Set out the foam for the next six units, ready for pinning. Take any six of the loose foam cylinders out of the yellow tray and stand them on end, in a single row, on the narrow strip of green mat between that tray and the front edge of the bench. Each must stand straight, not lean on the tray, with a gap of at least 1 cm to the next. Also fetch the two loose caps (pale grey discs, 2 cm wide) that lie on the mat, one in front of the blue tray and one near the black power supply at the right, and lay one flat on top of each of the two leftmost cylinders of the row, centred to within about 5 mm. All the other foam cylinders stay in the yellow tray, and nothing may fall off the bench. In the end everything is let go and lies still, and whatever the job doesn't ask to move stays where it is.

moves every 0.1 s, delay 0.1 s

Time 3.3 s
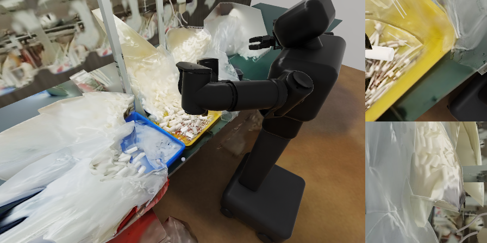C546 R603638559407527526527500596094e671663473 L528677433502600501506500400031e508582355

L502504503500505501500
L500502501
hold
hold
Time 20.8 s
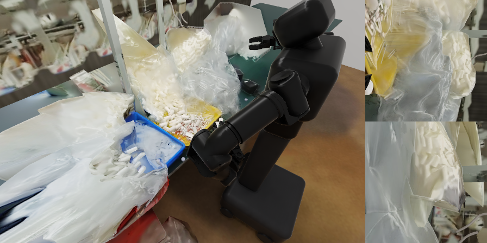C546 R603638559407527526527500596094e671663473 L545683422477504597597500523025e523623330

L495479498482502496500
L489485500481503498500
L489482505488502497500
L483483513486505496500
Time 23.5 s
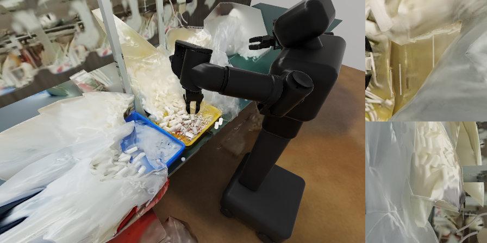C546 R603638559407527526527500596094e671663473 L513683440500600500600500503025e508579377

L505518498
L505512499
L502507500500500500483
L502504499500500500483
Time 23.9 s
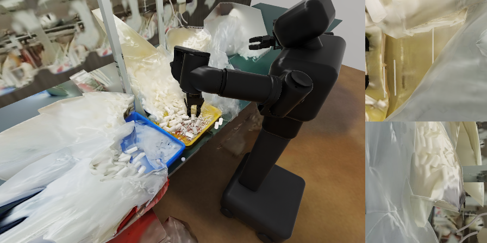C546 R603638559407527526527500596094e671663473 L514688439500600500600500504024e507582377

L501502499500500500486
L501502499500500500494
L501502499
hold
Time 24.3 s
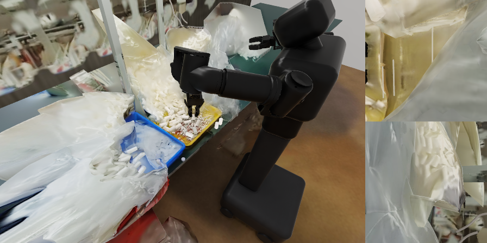C546 R603638559407527526527500596094e671663473 L514689439500600501600500504012e507582377

hold
L501497499500500500505
L501493500
L501485500503501500500
L500478500507502500500
L502477499514505500500
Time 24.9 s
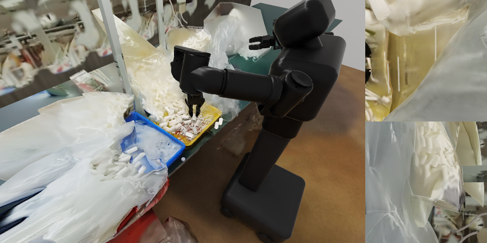C546 R603638559407527526527500596094e671663473 L515686438500600503600500503012e507582373

L505479498519507500500
L511485493524508499500
L514490491527508498500
L519495485528505497500
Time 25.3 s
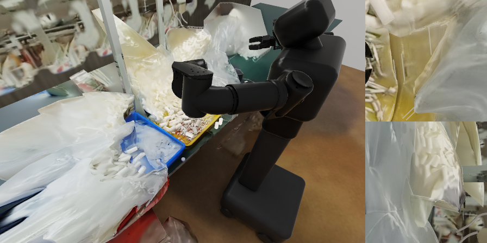C546 R603638559407527526527500596094e671663473 L516678437502595532600501493012e510585348

L521497484528503496500
L524499480528498496500
L524499478527494496500
L527500476526491496500
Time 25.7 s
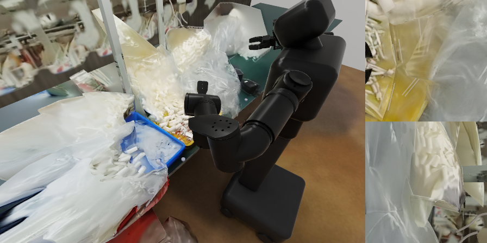C546 R603638559407527526527500596094e671663473 L522676432504573568600502492012e529597314

L526501475526489497500
L527503473524486498500
L524506472522483499500
L521509476523485500500
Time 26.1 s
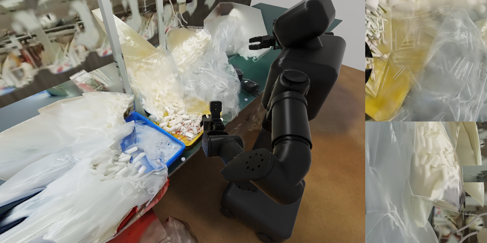C546 R603638559407527526527500596094e671663473 L531674423490542590600503510012e550601299

L515513483518490500500
L512513488512494501500
L508512491514497504500e555550489
L504513495518495504500e582569490
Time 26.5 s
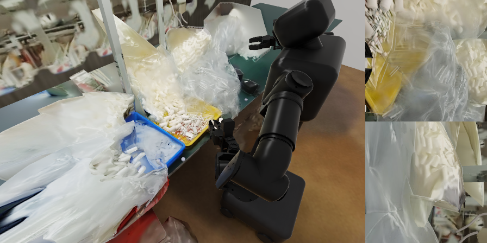C546 R603638559407527526527500596094e671663473 L537677417478519596597500523012e548609302

L497511500514495504500
L495508501509498503500
L497504500505500502500
L498503500
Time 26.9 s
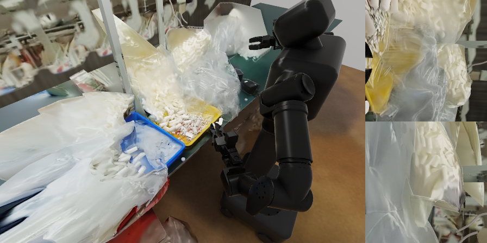C546 R603638559407527526527500596094e671663473 L538680416474501596596499526012e569628301

hold
hold
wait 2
L499503500
L500506500
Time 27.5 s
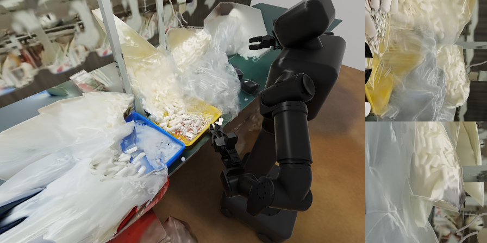C546 R603638559407527526527500596094e671663473 L538681416473500596596499527012e570629302

L500509500
L500510500
L499507500500500500519
L499503500500500500519
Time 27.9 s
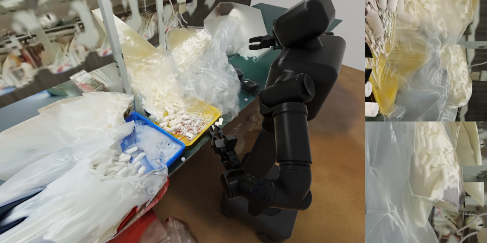C546 R603638559407527526527500596094e671663473 L538684416474500596596499526014e571632303

L499501500500500500515
L500500500500500500506
hold
hold
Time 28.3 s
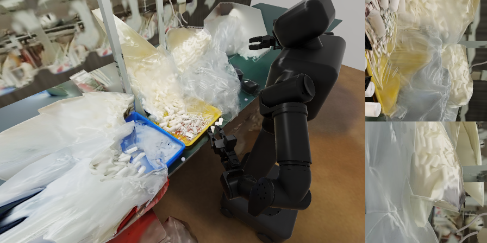C546 R603638559407527526527500596094e671663473 L538685416474500596596500526029e571631303

hold
L500496498498500500500
L501493496497500499500
L502486495491500498500
L502482494486500496500
L498482491484503497500
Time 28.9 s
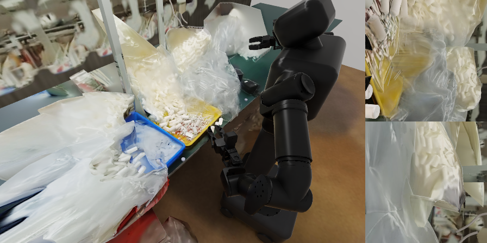C546 R603638559407527526527500596094e671663473 L537682414472510596596500528029e564622300

L505489501487505496500
L508492511488507495500e497468495
L507494504488505495500e541479478
L491492501483508497500
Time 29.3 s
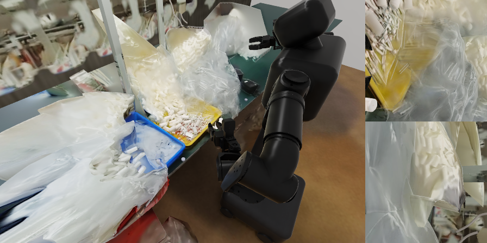C546 R603638559407527526527500596094e671663473 L538678414480530593598500521029e549603300

L487493509478515497500
L481490515477518500500
L481493516477520502500
L480495517476520504500
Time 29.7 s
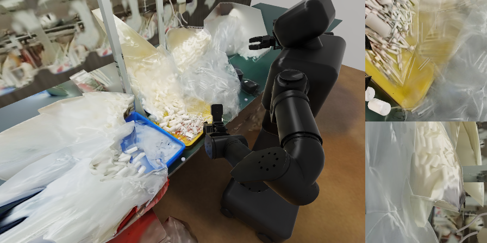C546 R603638559407527526527500596094e671663473 L533678416501559580600497501029e553596298

L479495517475518506500
L480495517475516508500
L480497516474515509500
L482499514473512509500
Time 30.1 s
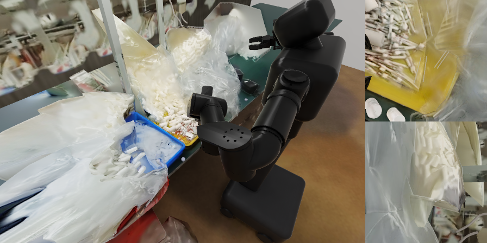C546 R603638559407527526527500596094e671663473 L527679421513586550597498477029e529596315

L482499513472510511500
L485500511475507510500
L488500510478505509500
L491501506485503507500
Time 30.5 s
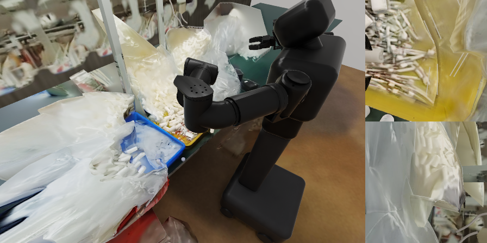C546 R603638559407527526527500596094e671663473 L522680424506599512594499466029e509591347

L494500505490502505500e496479540
L497500501495500502500e500481520
L495499501
L498500500
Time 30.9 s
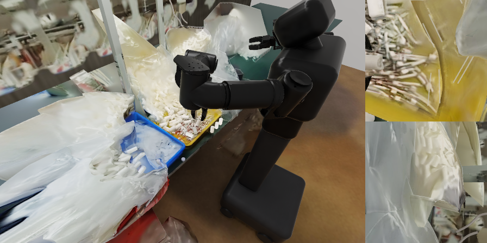C546 R603638559407527526527500596094e671663473 L520680426501600500593500463029e506585362

hold
hold
L500503500500501500500
L500507500500502500500
L501515499500503500500
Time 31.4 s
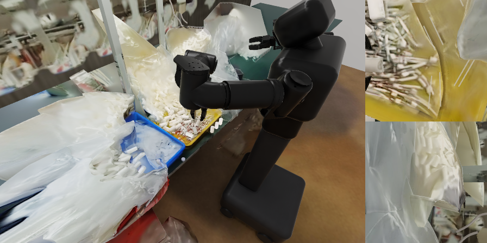C546 R603638559407527526527500596094e671663473 L519681426500600500593500463029e506585362

L503520498500503500500e500496505
L504519497e500494507
L500513497
L499508499499500500479
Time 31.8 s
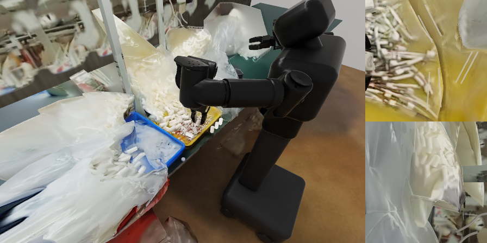C546 R603638559407527526527500596094e671663473 L520688426500600500592500460029e506585364

L500504500500500500479
L500502500500500500483
L501501499500500500493e500495502
Le500495502
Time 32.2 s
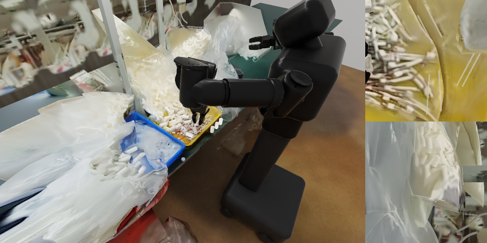C546 R603638559407527526527500596094e671663473 L520689426500600500592500460012e506585364

hold
L500496499
L500492500500501500505
L500484500504500498500
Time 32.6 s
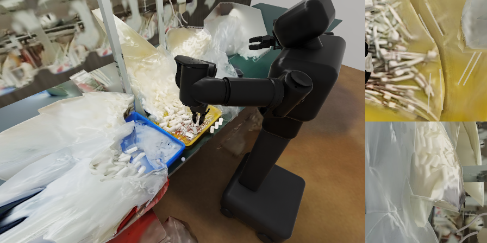C546 R603638559407527526527500596094e671663473 L520688425500600500592500460012e507584363

L501478500508499497500
L502477499516497494500
L504480498521497492500
L506488491525494490500
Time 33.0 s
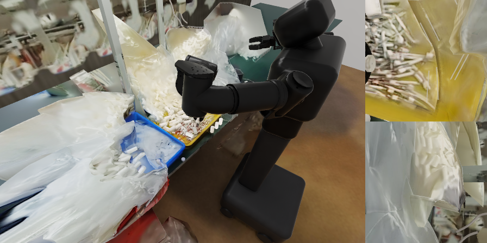C546 R603638559407527526527500596094e671663473 L520680425506598516593500462012e510584347

L510493490527492490500
L512497487527489490500
L514498487527488490500
L514499486527486492500
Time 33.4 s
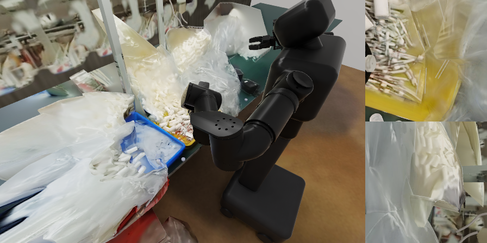C546 R603638559407527526527500596094e671663473 L522677422513584553597502474012e529596314

L514500485526484493500
L515500484525482495500
L513501483525481497500e576517478
L513501483524480498500e571517488
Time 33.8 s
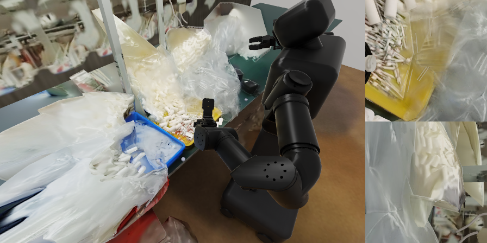C546 R603638559407527526527500596094e671663473 L526675416501557582600502497012e560605296

L512502484524479499500
L510507487524483501500
L509514489523486503500
L505518494521491504500
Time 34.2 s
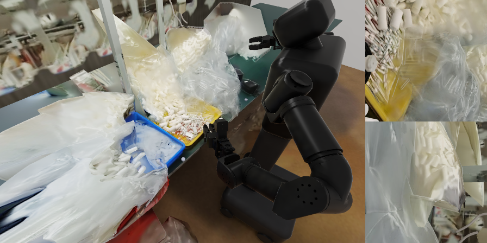C546 R603638559407527526527500596094e671663473 L530676409478526594597501523012e583615295

L502520498520495504500
L498516501514497503500
L498513503509499502500
L499504503505500502500
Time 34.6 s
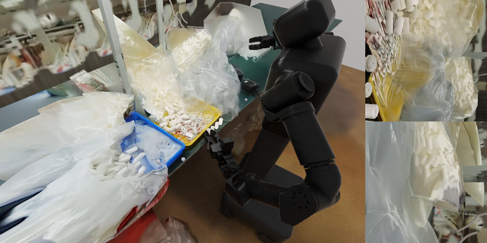C546 R603638559407527526527500596094e671663473 L531684408470503595596500530012e592632303

L498500503
L499497502
L500497502
L500497502
L500497502
L500498502
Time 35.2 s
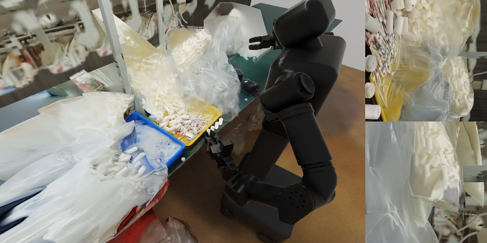C546 R603638559407527526527500596094e671663473 L531685408470501595595500530012e592635305

hold
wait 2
L500503500
L500506500
L500509500
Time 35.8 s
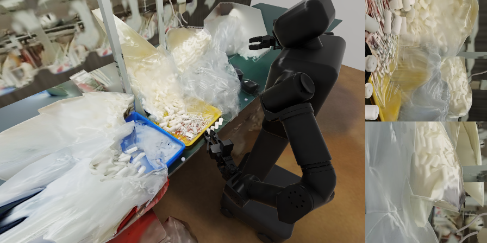C546 R603638559407527526527500596094e671663473 L531685408470500595595500530012e592636306

L500510500
L500507500500500500519
L500504500500500499519
L501502500500501500515
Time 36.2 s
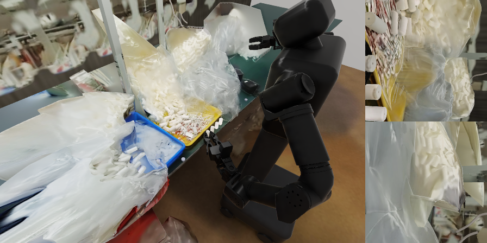C546 R603638559407527526527500596094e671663473 L531687408470500595595500530020e592638307

L501502500500500500506
hold
hold
hold
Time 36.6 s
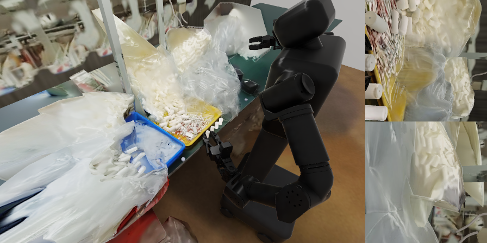C546 R603638559407527526527500596094e671663473 L531688408470499595595500530029e592637307

hold
L501497498498500499500
L501493496497500499500
L502483495491501498500
L502477494486501496500
L502472497481505495500
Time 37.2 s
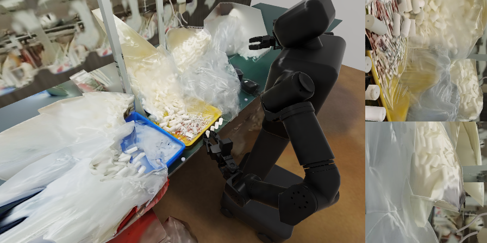C546 R603638559407527526527500596094e671663473 L531685407470510595595500531029e590628302

L500474499477507493500
L495480505476512495500
L492488508475516496500
L486493509474517498500
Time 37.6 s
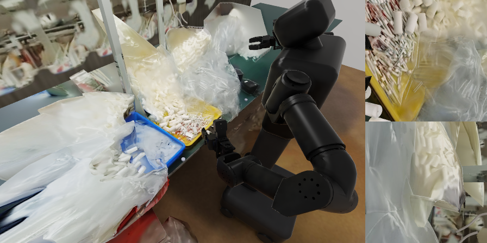C546 R603638559407527526527500596094e671663473 L529678406483543589598499520029e577605293

L484495510474517499500
L482496511473513501500
L480496512471510502500
L482496512471505503500
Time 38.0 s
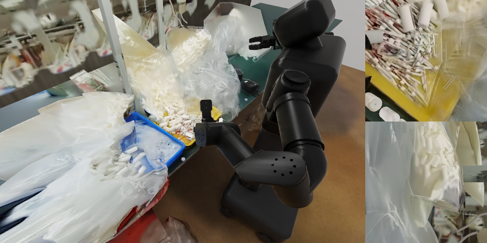C546 R603638559407527526527500596094e671663473 L523679409501576565600497501029e553599298

L480496511471500504500
L483498508471494502500
L483499508472490501500
L487501505474488499500
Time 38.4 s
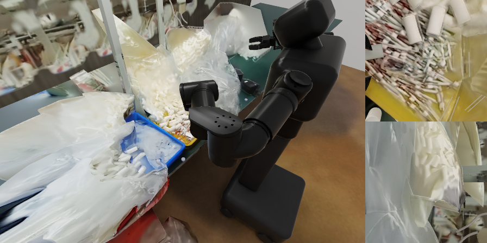C546 R603638559407527526527500596094e671663473 L518680411499596529600499505029e522593321

L489501505477487498500e468479568
L491502503485490498500
L492502500491493499500
L496501500496496500500
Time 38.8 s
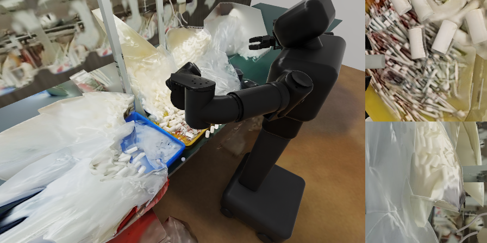C546 R603638559407527526527500596094e671663473 L515680412500600502598500521029e510586344

L498500501
hold
hold
hold
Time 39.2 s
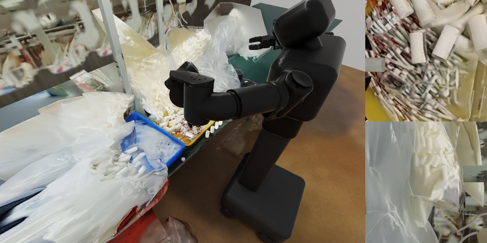C546 R603638559407527526527500596094e671663473 L514680412500600500597500523029e509585346

L500504500
L501508500
L502515500
L503520500
L504518499
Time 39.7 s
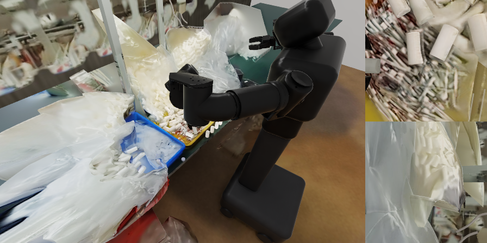C546 R603638559407527526527500596094e671663473 L514684413499600500597501523029e509587347

L503514499
L501508499500500499479
L501505499500500499479
L500502500500500500483
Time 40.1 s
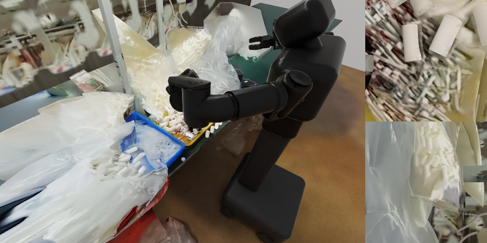C546 R603638559407527526527500596094e671663473 L515689413500600500597500523020e508589348

L501501500500500500493
hold
hold
L500497499
L500492499500500500505
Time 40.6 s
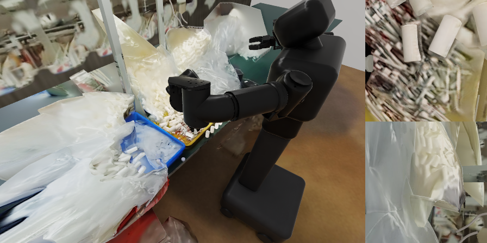C546 R603638559407527526527500596094e671663473 L515689413500600500597500523012e509589347

L500484500504501501500
L500478501508503502500
L501478500514507503500
L502480500519511503500
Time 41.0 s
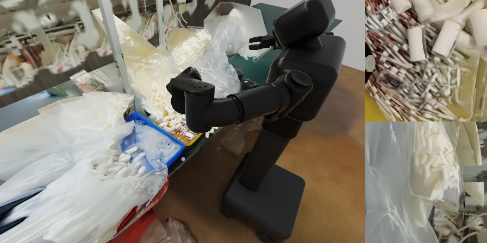C546 R603638559407527526527500596094e671663473 L515683412498600508598500520012e512589339

L506486497523512502500
L507492496524511502500
L508497495515507501500
L510497494518505500500
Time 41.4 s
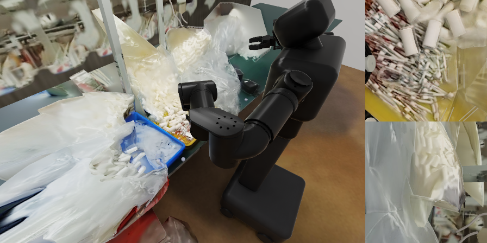C546 R603638559407527526527500596094e671663473 L515678411498593537600500505012e528594315

L510497494526506500500
L514500486529501499500
L516501485528497498500
L514502484527492498500
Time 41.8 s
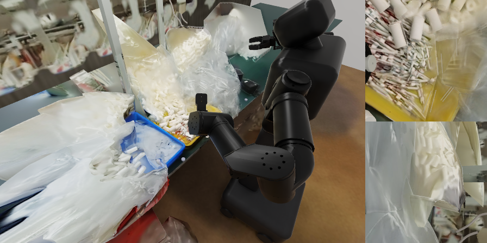C546 R603638559407527526527500596094e671663473 L518675410499572569600502500012e554600298

L511503483526488499500
L511504484525484500500e552517494
L510505484524482502500e549526500
L508509489524485503500
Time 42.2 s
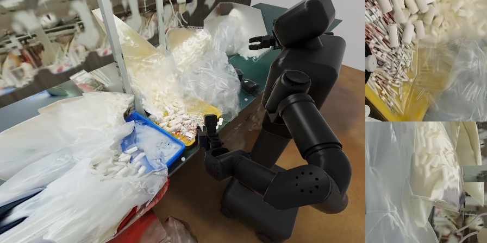C546 R603638559407527526527500596094e671663473 L522675404484541590598501517012e576605293

L507515491523488504500
L503520495520492505500
L501523498518495505500
L499518501512498504500
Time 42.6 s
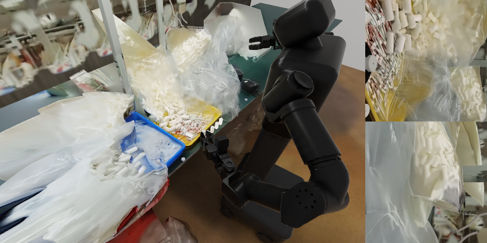C546 R603638559407527526527500596094e671663473 L524680401468510594595500532012e588622298

L499514502508499502500
L498505501504500502500
L498503500
hold
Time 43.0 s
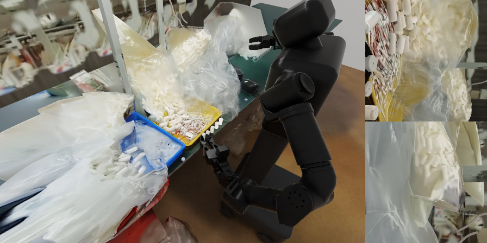C546 R603638559407527526527500596094e671663473 L524684401467500594594500533012e590634304

hold
hold
L500502501
L500506501
L500509500
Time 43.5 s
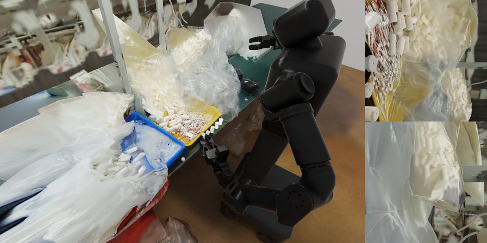C546 R603638559407527526527500596094e671663473 L524685401467500594594500533012e590635305

L500510500
L500507500500500500519
L500504501500500500519
L500501501500500500515
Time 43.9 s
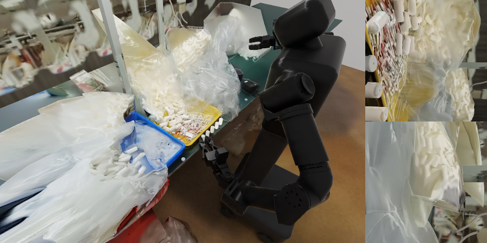C546 R603638559407527526527500596094e671663473 L524688401467500594594500533020e590637306

L500500500500500500506
hold
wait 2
L501497498499500499500
L501494497497500499500
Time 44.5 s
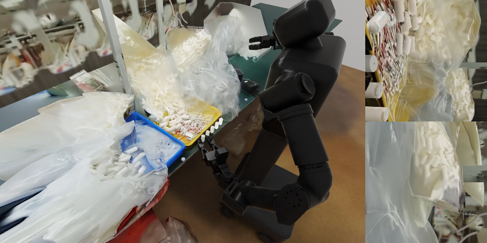C546 R603638559407527526527500596094e671663473 L524688401467500594594500533029e590636306

L501485495492500497500
L502478494488500496500
L502474496483502494500
L500475498478504493500
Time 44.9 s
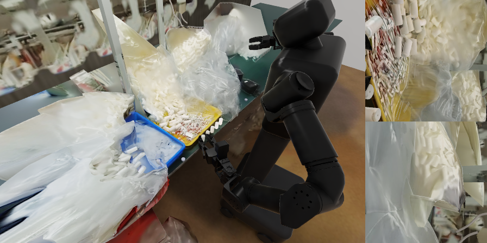C546 R603638559407527526527500596094e671663473 L524683399467515593594499534029e587622298

L494479504475506493500
L490486507473506492500
L485492509472505492500
L483495510472504494500
